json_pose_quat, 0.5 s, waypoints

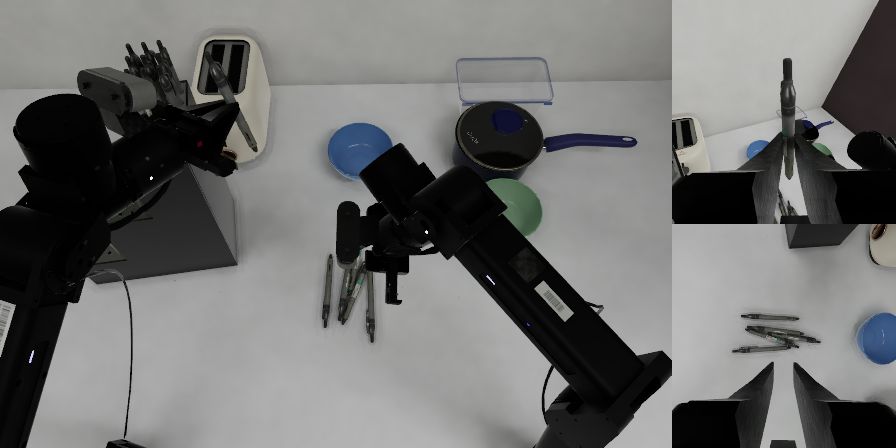R 303 -45 205, 19 31 -93, 98 -5 18, 18. L 365 122 448, 75 -62 -23, -56 -78 28, 10. Camera 0 0 902, 44 1 -90, 0 -100 -1
{"right": {"position": [0.303, -0.045, 0.205], "rotation": [0.046, -0.704, -0.687, -0.177], "gripper": 0.018}, "left": {"position": [0.365, 0.122, 0.448], "rotation": [0.295, 0.769, -0.156, 0.545], "gripper": 0.010}}

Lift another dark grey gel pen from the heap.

{"right": {"position": [0.320, -0.052, 0.101], "rotation": [0.003, -0.496, -0.867, -0.044]}, "left": {"position": [0.378, 0.211, 0.436], "rotation": [0.211, 0.743, -0.256, 0.582], "gripper": 0.000}}
